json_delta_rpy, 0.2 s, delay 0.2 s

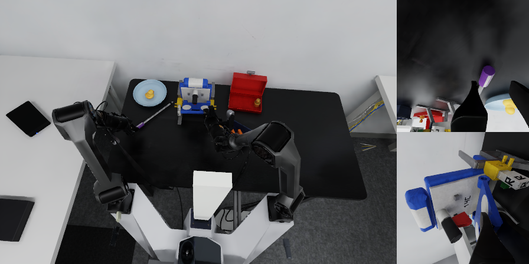R 376 -10 176, 88 29 -38, -38 -7 -92, 14. L 357 344 51, 37 -35 -86, 69 72 0, 49. Camera -150 14 988, 46 1 -89, 5 -100 2

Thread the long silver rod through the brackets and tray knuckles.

{"right": {"position": {"x": 0.3, "y": 0.2, "z": -0.3}, "grip": 0.00}, "left": {"grip": 0.51}}
